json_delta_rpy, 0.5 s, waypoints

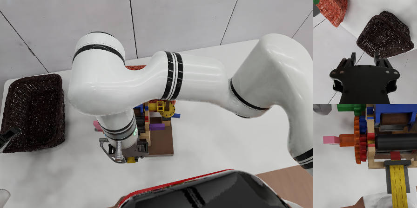R 241 74 268, -8 1 -100, -16 -99 0, 19. L 353 368 267, 69 -17 -70, -33 79 -52, 41. Camera 112 38 792, 44 -10 -89, -21 -98 0

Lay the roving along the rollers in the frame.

{"right": {"position": {"x": 13.7, "y": -2.8, "z": -4.9}, "rotation": {"roll": 0.0, "pitch": -0.1, "yaw": -0.3}, "grip": 0.00}, "left": {"position": {"x": -0.2, "y": 0.0, "z": -0.1}, "grip": 0.71}}
